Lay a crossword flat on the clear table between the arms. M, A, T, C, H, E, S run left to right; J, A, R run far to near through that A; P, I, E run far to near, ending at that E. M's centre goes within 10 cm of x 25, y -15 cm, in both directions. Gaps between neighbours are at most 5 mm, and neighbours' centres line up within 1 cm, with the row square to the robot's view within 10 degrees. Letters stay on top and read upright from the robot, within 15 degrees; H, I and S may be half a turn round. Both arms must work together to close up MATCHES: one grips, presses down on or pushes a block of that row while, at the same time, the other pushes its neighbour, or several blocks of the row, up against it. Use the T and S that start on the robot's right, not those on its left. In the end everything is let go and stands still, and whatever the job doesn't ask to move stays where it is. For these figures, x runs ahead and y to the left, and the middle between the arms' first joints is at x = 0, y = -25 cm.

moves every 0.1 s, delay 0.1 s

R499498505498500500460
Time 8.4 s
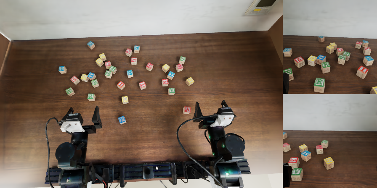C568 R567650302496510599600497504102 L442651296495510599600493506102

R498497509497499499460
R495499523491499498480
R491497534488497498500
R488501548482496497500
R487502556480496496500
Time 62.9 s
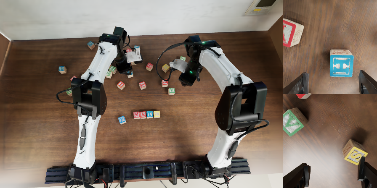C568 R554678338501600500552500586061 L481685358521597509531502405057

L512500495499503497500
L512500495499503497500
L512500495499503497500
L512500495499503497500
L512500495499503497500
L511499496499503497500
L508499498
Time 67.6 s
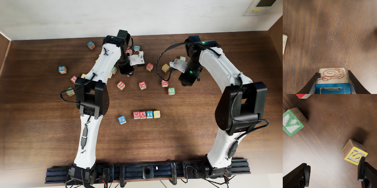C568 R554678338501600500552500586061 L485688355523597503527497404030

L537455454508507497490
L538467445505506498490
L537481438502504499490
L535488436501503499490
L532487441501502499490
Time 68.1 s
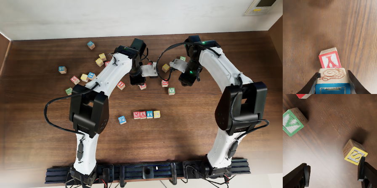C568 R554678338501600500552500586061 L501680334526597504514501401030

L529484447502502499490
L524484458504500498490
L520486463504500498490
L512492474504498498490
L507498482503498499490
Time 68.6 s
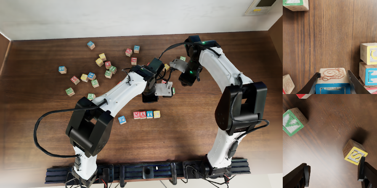C568 R554678338501600500552500586061 L514680314526596502506501400030

L500501490502497500490
L496502494501497501490
L495503496500498501490
L495506496499498501490
L496505496
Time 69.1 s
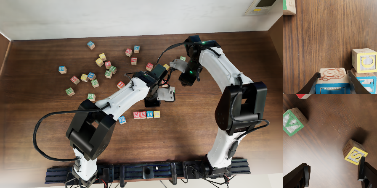C568 R554678338501600500552500586061 L516683311526597502506501400030

L496505496
L496505496
L496505496
L496505496
L496505496
L496503497
L498500499
L499498500
L499497501
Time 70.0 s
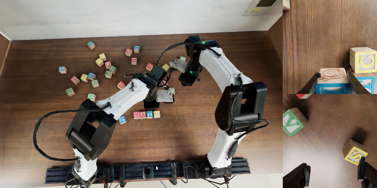C568 R554678338501600500552500586061 L515685309525597501507499400030

L499497501
L500497501
L500497501
L500497501
L500496501
L500496501
L500496501
L505495500
L510494500502500499490
L522493494
L532493489503500498490
L542493484503500497490
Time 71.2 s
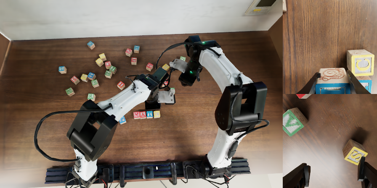C568 R554678338501600500552500586061 L517685307524597501507499400030

L546494483502499497490
L536500488
L527509494500497499490
L511520499499496501490
L502527503498497502490
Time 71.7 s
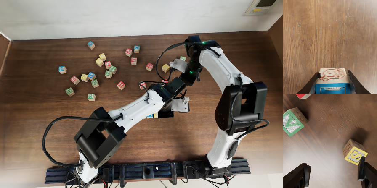C568 R554678338501600500552500586061 L531684300528596503506502400030

L495527503498498503490
L490530499497498504490
L489529497497499504490
L488526498497499504490
L488522499497499504490
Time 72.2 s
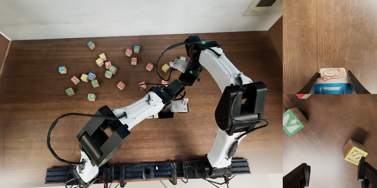C568 R554678338501600500552500586061 L531689300528596505507503400030

L490520500497499504490
L493517500497500503490
L495516499497500503490
L496516498497501503490
L496516497497501503490
L496516497497501503490
L496516497498501503490
L496516497497501503490
L496515497497501503490
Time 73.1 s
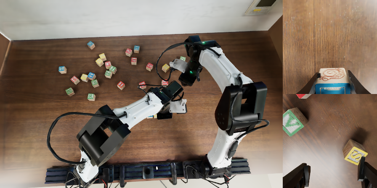C568 R554678338501600500552500586061 L530691300527596504508502400030

L497512498498501502490
L498506499
L499502500
hold
hold
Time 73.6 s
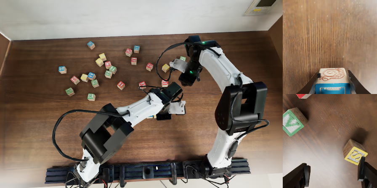C568 R554678338501600500552500586061 L529694299525597502507500400030

L500501501500499500529
L500501500500499500529
L500501500500499500517
hold
hold
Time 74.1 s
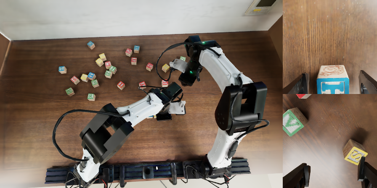C568 R554678338501600500552500586061 L529694299525597502507500400058

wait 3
L504496501
L508492503
L509481504501500499500
L512469507503500497500
R495498505501500502500 L513458507504501495500
R490496510502500503500 L512451507505501495500
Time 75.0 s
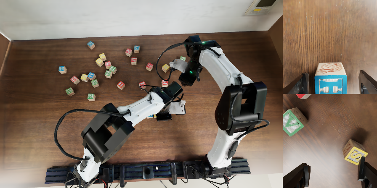C568 R554678338501600500552500586061 L528694298523597500508498400058

R476495521505500506500 L504442508506501494500
R463496528506500509500 L497435511507501492500
R449499533506500512500 L476442511508502491500
R442500535506501515500 L457454510507502492500
R436500539508501517500 L438472501505504495500
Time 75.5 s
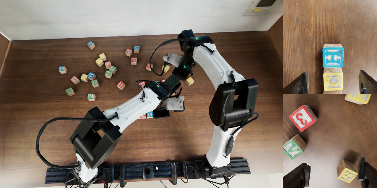C568 R543677347494600506550498587061 L522681300524597501510499400058

R433500541508502518500 L432485496503507496500
R436500539507502517500 L436489494503509496460
R440502536506502516500 L442487495504509496460
R450508531505502514500 L454490497505510495478
R457513527505502513500 L461495498505510495500
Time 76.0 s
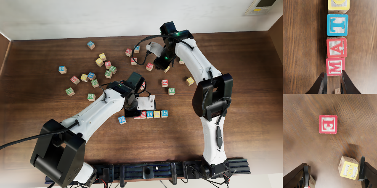C568 R519678364475595518550496587061 L492679299524597501510499401017

R470511517504502511500 L474504499504509496500
R481508509503502510500 L484510500503508496500
R490506500500501507500 L495507499502506497500
R496511491496501504500 L499506497500505497500
R498509493497501502500 L503502497500505498500
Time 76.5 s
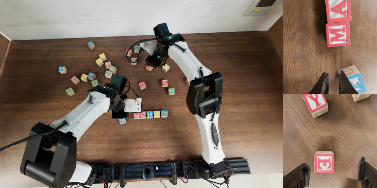C568 R510683370466591524551496586061 L481684299525597501505500400015

R498509495497501502500 L505500497500504498500
R498509496497501501500 L506498497500504498500
R498512496497501501500 L507497497500504498500
R498511496497501501500 L507497496500504498500
R498511496497501501500 L507497497500504498500
R498511496497500501500 L507497497500504498500
R499511496497500501500 L507497497500504498500
R498511496497500501500 L507497497500503498500
R499510496497500501500 L507497497500503498500
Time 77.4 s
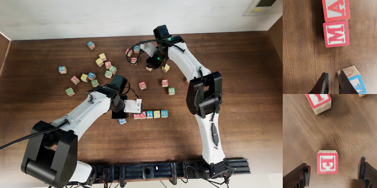C568 R510685369466591522551498586061 L481685298525597500504500400015

R499508497 L507497497500503498500
R499504498 L505497498501503498500
L503497499
L502497500
L501497500
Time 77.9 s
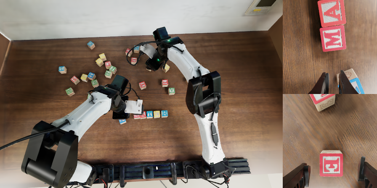C568 R509687368465591520551501586061 L482685298526597500501499400015

L501498500
L500498500
L500498500
L500498501
L500497501
L500497501
L500498501
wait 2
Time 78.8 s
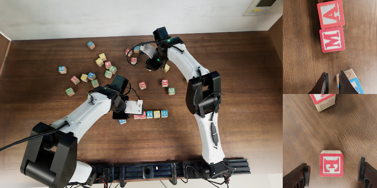C568 R509687368465591520551501586061 L483685297527596500500500400015

hold
R498503501
R496507502
R496513502
R496519500
R498522498
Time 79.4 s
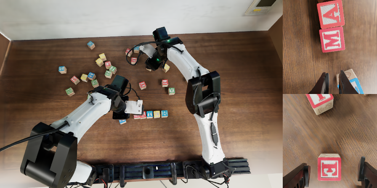C568 R508688369464591522551500586061 L483685297527596500500500400015

R499522497
R500518497
R500515497
R500511497
R500508497
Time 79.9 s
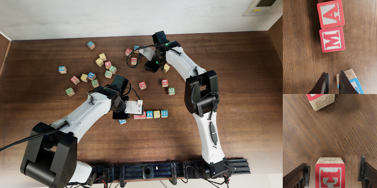C568 R508694369464591521551500586061 L483685297527596500500500400015

R500507498
R500506499
R499505499
R499505499
R499504499
R500503500
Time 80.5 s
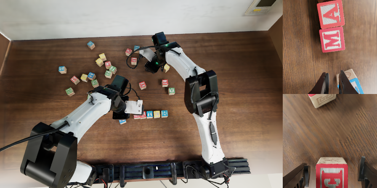C568 R508695368464591520551501586061 L483685297527596500500500400015

hold
hold
R500498501
R500498501
hold
R500498501
R500498501
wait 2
R500498501501500500460
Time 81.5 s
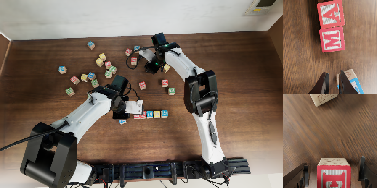C568 R508696368465591520551501586061 L483685297527596500500500400015

R500498501501500500460
R500498501501500500477
R500499501500500500488
R500499500500500500489
R500499500500500500489
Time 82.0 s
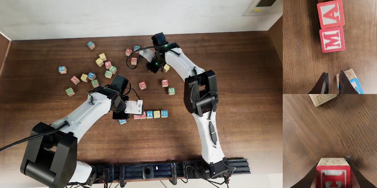C568 R508696368465591520551501586030 L483685297527596500500500400015

R500486501501500500490
R499474502502500501490
R501459503503498501490
R503444506506497502490
R507437498508493503490
R513435487508491503490
R519444466507487504490
